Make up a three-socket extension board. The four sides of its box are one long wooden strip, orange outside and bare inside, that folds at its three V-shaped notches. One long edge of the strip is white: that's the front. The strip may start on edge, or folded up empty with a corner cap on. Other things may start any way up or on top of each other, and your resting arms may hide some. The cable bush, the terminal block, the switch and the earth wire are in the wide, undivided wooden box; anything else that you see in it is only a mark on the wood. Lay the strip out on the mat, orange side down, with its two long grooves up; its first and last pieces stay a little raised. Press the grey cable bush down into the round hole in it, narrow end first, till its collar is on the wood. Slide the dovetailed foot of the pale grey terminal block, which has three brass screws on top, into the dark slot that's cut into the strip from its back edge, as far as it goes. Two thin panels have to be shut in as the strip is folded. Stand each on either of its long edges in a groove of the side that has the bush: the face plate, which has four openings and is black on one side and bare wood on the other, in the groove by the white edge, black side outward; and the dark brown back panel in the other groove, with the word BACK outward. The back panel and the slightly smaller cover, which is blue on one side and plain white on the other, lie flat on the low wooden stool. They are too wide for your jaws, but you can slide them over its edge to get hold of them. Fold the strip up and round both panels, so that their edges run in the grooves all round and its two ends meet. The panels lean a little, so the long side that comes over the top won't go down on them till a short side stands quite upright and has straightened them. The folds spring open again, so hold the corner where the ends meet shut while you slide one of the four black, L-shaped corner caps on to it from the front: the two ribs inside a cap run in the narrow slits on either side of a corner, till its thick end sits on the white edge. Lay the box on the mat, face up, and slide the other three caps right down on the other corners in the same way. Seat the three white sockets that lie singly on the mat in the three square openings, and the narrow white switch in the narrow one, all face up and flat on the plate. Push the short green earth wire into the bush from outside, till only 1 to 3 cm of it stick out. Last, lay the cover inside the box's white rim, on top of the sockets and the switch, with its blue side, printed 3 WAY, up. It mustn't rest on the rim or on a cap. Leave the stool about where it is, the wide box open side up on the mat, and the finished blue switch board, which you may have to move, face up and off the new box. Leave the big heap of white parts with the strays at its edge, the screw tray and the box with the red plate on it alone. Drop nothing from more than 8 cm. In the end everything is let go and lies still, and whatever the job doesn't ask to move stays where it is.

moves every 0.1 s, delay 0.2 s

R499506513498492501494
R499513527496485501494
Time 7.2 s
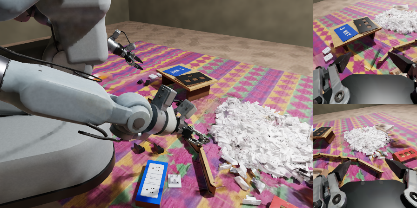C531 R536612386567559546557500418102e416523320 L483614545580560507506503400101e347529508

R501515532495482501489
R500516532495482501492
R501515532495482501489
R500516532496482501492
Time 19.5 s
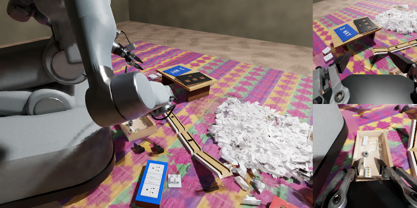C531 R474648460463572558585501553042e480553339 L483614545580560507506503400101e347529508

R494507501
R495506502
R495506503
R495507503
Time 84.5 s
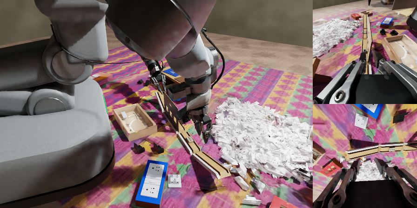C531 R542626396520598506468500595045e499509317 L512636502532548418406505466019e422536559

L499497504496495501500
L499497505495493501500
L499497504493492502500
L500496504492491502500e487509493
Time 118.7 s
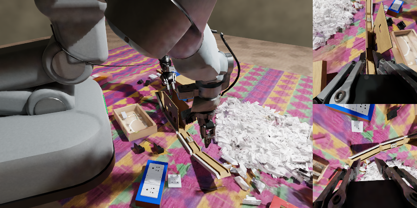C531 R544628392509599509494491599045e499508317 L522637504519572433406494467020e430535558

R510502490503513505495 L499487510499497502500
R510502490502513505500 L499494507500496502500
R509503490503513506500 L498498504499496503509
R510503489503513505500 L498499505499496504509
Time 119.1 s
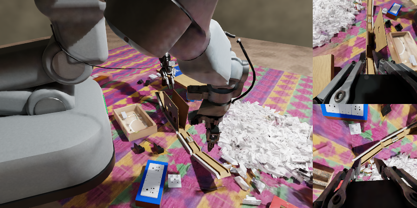C531 R547629388502599512514487598040e499508317 L521632508519572434407491464020e428533561

R510502489502513505500 L497500508499495505513
R509503490502513506500 L497500509499494505509
R509503489502513506495 L496501511499492507512
R509503490503512505495 L495501511498491508509
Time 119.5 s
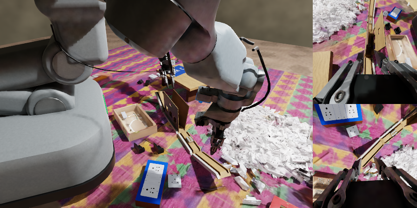C531 R549630385497599517531485594040e499508317 L521631509519572433410486459032e427532561

R509503489503512505495 L494500513497490508512
R507504490503513506500 L493501515497489509508
R507504489502513506500 L492502517498488511512
R507504489502513506500 L492501517497487512509
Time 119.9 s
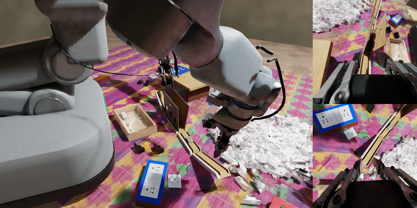C531 R553631381491597523551484584035e499509317 L518631513520571433420472447047e425531562

R507504489502513506500 L492501517496487512512
R507504489502513506500 L491502518497486512508
R507504489503513506495 L492502518497487512512
R506505489503513506495 L492502516497488511509e493502499
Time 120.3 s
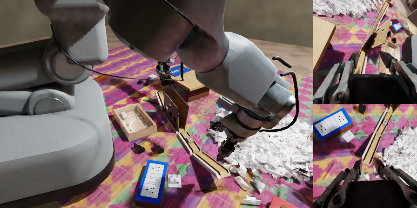C531 R555632378487595529567487573034e500510318 L515631519520571433438456435061e423531562

R506505487502514507495 L494502514497489509512e494502499
R507505487503516508500 L494502512497489509508
R509506486503517508500 L493503514498490509512
R509507484503516508500 L494504514498490509509
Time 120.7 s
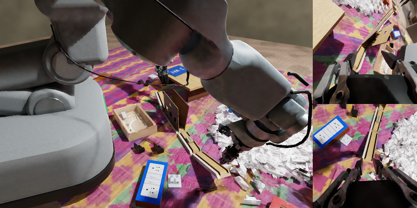C531 R558633374485591538582491556029e500512319 L513631524521570432456445429074e421531562

R508507487502514506500 L494504512498490509512
R506508488501512505500e498512504 L495504511498491508508
R503507492502508504500e498512504 L495505511498492508512
R503507495502506503500 L495505511499491508509e502493504
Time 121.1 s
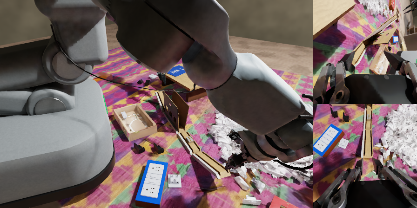C531 R561635369485588544592497538029e501516321 L511632528522570432473438427088e420530563

R502511496500504502500 L496505509499492507509e502492505
R500514498500502501495 L494506508499494507505
R498510500500500500495 L496506507498493506500
R499504498 L497506507498493506500
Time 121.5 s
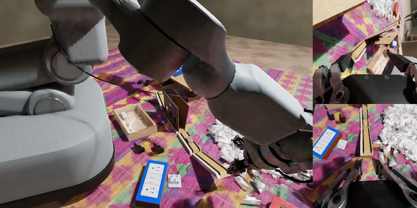C531 R561639368485587547595499533027e501519323 L509634531522571433488434426099e420529563

L496507506499494506500e507492504
L497508505500495506500
L495511507499493508500
L495514508498490510500
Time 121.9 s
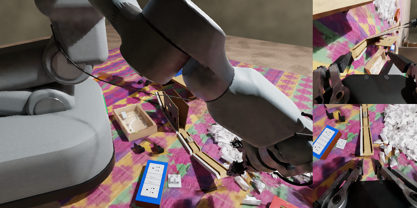C531 R561640368485587546594499533024e501520324 L509636532523570433499431428099e423527564

L493517510499492510500
L493515509499493508500
L496510506500496504500
L495509504501498503500
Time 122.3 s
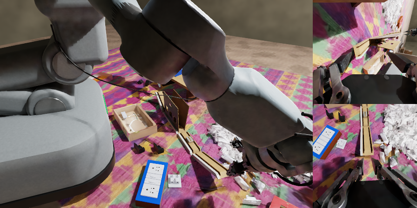C531 R561640368485587546594499533024e501520324 L508640533524570433517428432099e428524566

L499508503500498503500e511496500
L498506502e513495501
L497507504
L498508504
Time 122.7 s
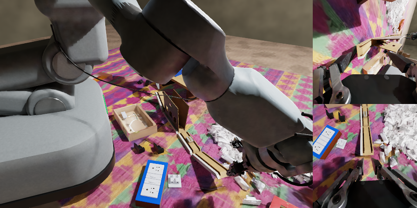C531 R561640368485587546594499533024e501520324 L508643533524570433521429433099e431523566

L499508502
L498509502
L497507502e509497500
L497504502e507495501
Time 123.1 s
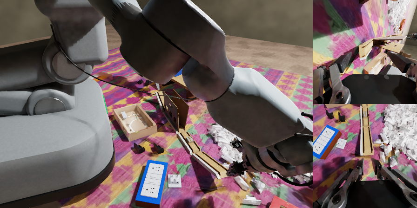C531 R561640368485587546594499533024e501520324 L508645534524570433521429433099e434524565

L497501504
L500500503
L499500502
L499501502
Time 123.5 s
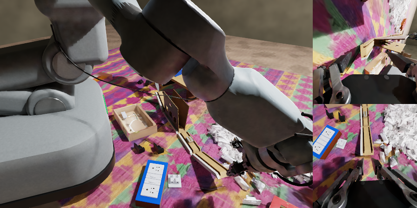C531 R561640368485587546594499533024e501520324 L507646534524570433521429433099e435523565

hold
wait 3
R499511504 L504505487
R498522507 L508510474500499501500
R495528510 L510506464
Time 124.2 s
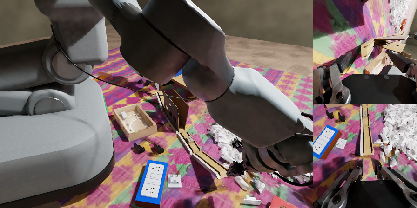C531 R562641368486588546595498533024e502522325 L507647534523572434522430432099e436524565

R496527508 L510502465
R498526506 L509494472e506495501
R498526507 L508487474497500499500e507490503
R497526507 L506480480496501498500
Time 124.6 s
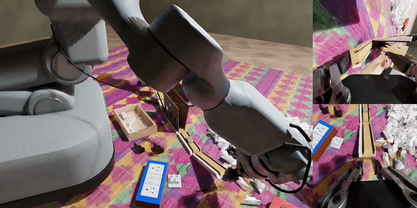C531 R560652372485587546594499533024e503528331 L511649521524571434523430433099e437524564

R497527507 L505477483494501498500
R496506509 L506475482492500497500
R496484512 L507475481490500496500
R496471516 L507477481489500496500e508496500
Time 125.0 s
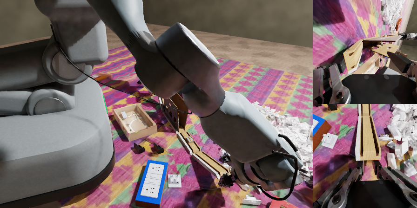C531 R558661375484588546594500533024e504532334 L513641514525565428521424438100e438522565

R494469525e490487481 L508481482489500496500e511498499
R492469530e490489484 L506487484491500497500
R491469530 L506490486492500497500
R493476523 L504494490494500497500
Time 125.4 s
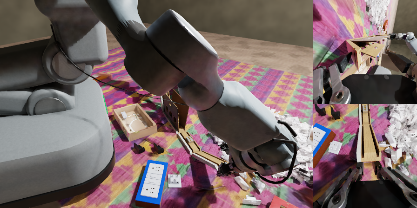C531 R557651379485588545595499532024e501527328 L516633507527553420517415449100e440521565

R492478524 L503496491494500498500
R490477528 L503496489493500498500e513503494
R491479527 L503497490495500498500e514501495
R491480529 L502499492496500498500
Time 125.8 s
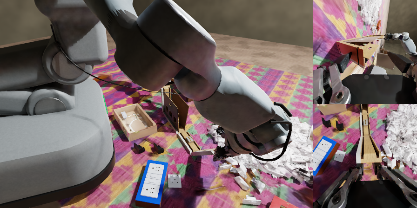C531 R554641387485588545595499532024e499522323 L518629502529543415513410459100e442524563

R491479530 L504497492494499498500
R493480529 L503498491495500499500
R493481531 L502500496
R492481533
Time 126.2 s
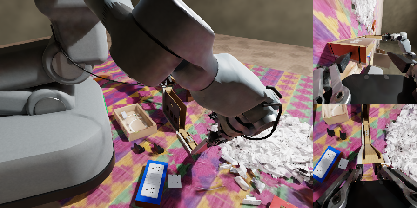C531 R550634399484588546595500533024e498520321 L519628498530535411511407466100e446525561

R493482531 Le508496499
R492484532 Le510495499
R491486535
R491487534
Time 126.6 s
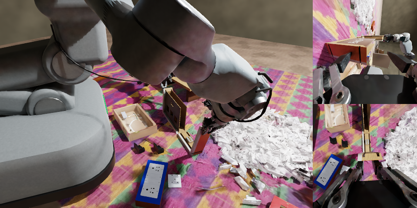C531 R547629408485588545595500532024e499519322 L519628498530535411511406466100e447526560

R491487532e501510507
R491486533e502512508
R489486533
R487486533 Le510495499
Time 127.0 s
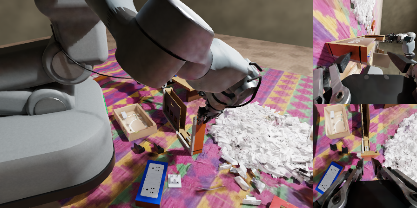C531 R544624421486588545595499532024e500522324 L519628498530535411511406466100e449525560

R488484533 Le510494499
R489484532
R489487532
R488490534
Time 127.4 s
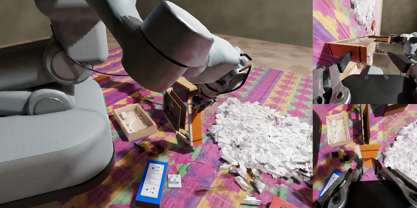C531 R539619433485588546595499532024e502526327 L519628498530535411511406466100e451524560

R488490533
R488493532
R489495533 Le508496499
R489495531 Le509495499
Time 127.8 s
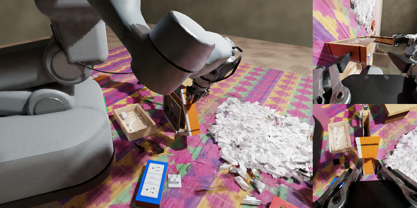C531 R536616443485588546595499532024e504529332 L519628498530535411511406466100e451524560

R489497529
R490500532
R490500528
R491503526
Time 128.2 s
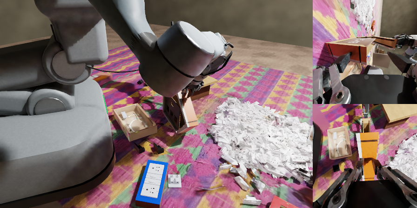C531 R532616455485588546595499532024e507534339 L519628498530535411511406466100e453523560

R492506530
R493504523
R494506519 Le508496498
R496509522 Le508496498
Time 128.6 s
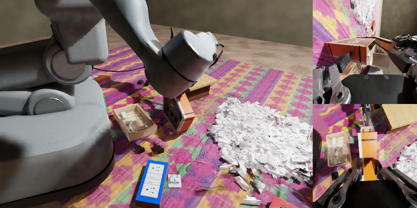C531 R527618468484587546594499533024e509540348 L519628498530535411511406466100e453522560

R491509525
R494509520
R496509515
R496509513
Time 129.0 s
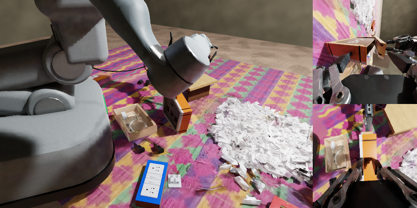C531 R525621475485587546594499533024e509543354 L519628498530535411511406466100e455522559

R497506507
R498505506
R498505507
R497505508 Le507497498
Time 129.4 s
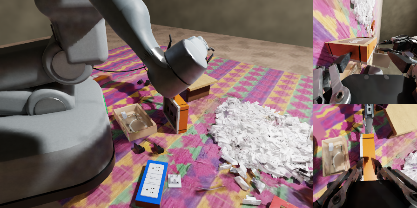C531 R524624479485587546594499533024e509546359 L519628498530535411511406467100e455521559

R498504505 Le507497498
R498503504
R498504505
R497504506
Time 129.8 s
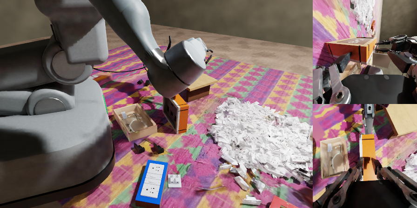C531 R523626481485587546594499533024e509547360 L519628498530535411511406466100e456521559

R497504506
R498502504
R499501502
hold
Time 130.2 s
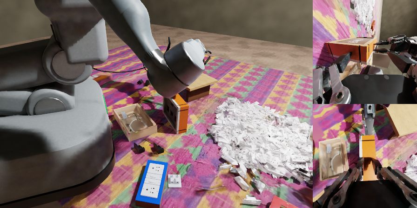C531 R522627483485587546594499533024e509548362 L519628498530535411511406467100e456521559

hold
L501502500505500501494
L501505499510500503494
L502502498511500504489
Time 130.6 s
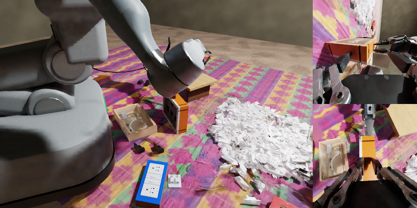C531 R522627483485587546594499533024e509548362 L519629498530537412511407465100e457520559

L501501496511501504492
L500501496511501505488
L499501496511500505491
L498502497512500504487
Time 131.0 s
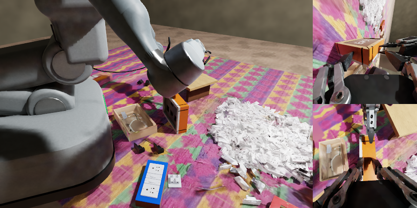C531 R522627484485587546594499533024e509548362 L520631498528554420516416449088e456512563

L498503497512501504490
L498502497508501503483
L498503499505501502487
L497504501503500502490
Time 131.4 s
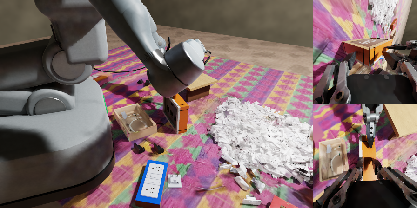C531 R522627484485587546594499533024e509548362 L520633498523569432521428434071e456505565

L496503500e505496498
L496504501500500500494e506498498
L495505502501501500494
L495505501501501501505
